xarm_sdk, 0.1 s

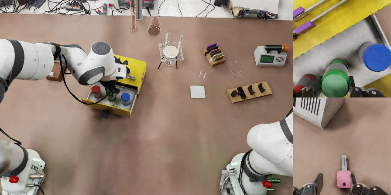R 533 -962 30, 37 24 -90, 51 -86 -2, 48. L 349 139 123, -1 1 -100, -70 -72 0, 46. Camera -198 -30 1184, 44 -1 -90, 2 -100 2
right.set_servo_cartesian([533.5, -961.8, 29.9, -178.6, -26.3, 29.9])
right.set_gripper_position(459)
left.set_servo_cartesian([348.6, 139.4, 122.8, -179.9, 0.9, -44.1])
left.set_gripper_position(445)

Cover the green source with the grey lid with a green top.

right.set_servo_cartesian([542.6, -970.7, 18.6, -179.7, -26.1, 30.4])
right.set_gripper_position(462)
left.set_servo_cartesian([348.4, 139.7, 117.1, -179.8, -0.1, -43.9])
left.set_gripper_position(53)
